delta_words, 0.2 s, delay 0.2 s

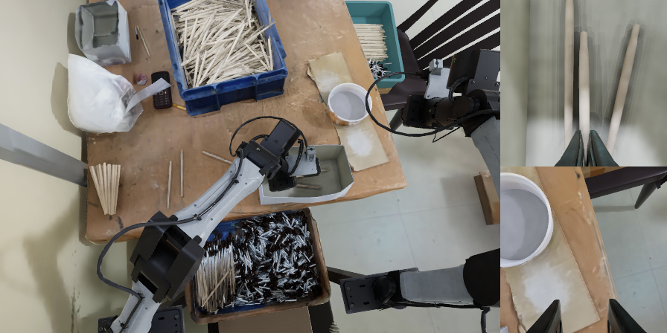R 388 593 317, 5 89 45, 99 1 -11, 31. L 110 732 196, 47 88 4, 13 -2 -99, 6. Camera 760, 0 96 29, 100 0 0

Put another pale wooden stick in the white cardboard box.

R right 0 tipaway 0 open 1 L right 8 up 5 near 2 cw 1 tipright 1 close 6
